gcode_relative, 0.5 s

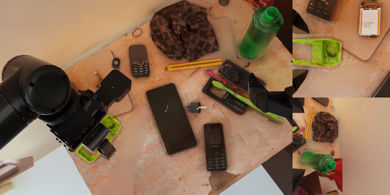R 369 -236 224, 82 9 -57, 13 -99 3, 94. L 344 134 11, -1 0 -100, -78 -63 0, 67. Camera 153 52 850, 31 -7 -95, -21 -98 0

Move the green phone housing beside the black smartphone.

T2 G91 G1 X-0.4 Y-0.1 Z-0.6 A0.1 B-0.1 C0.2 S39.4
